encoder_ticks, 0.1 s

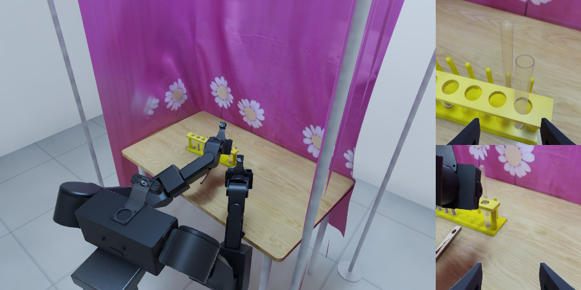R joints -27 6 7 -121 -18 2 70, 599 -131 180, 92 32 -21, 33 -94 0, 44. L joints 57 8 -37 67 1 44 -68, 779 24 143, 86 13 -50, 15 -99 0, 47. Torso joints 160. Base. Camera -302 -485 958, 74 37 -56, 45 -89 0
1738,2114,2125,666,1846,2069,2839,44,2699,2137,1631,2805,2062,2543,1277,47,160,0,0,2048

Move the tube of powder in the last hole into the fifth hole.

1738,2114,2125,666,1846,2069,2839,43,2720,2157,1637,2747,2084,2538,1318,48,160,0,0,2048
